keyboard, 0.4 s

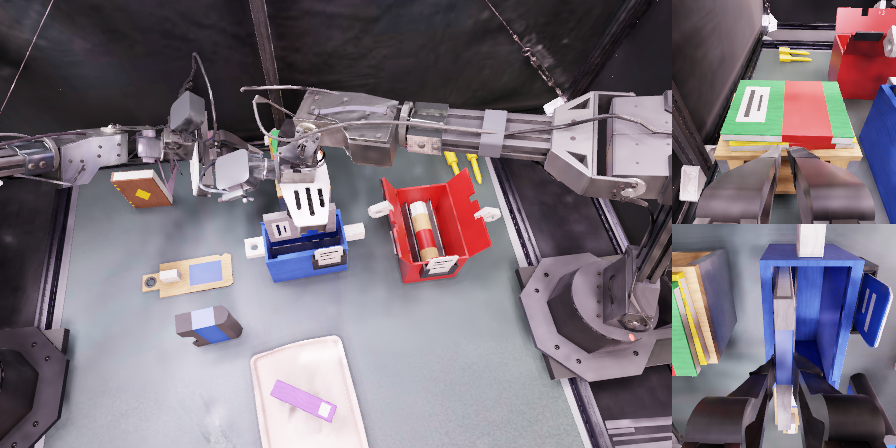R -57 591 307, -18 98 -3, 19 0 -98, 11. L -139 613 428, 90 40 19, 20 0 -98, 3. Camera 732, 0 90 44, 100 0 0

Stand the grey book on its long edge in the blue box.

R> d1 f21 s3 i4 x11 L> x1
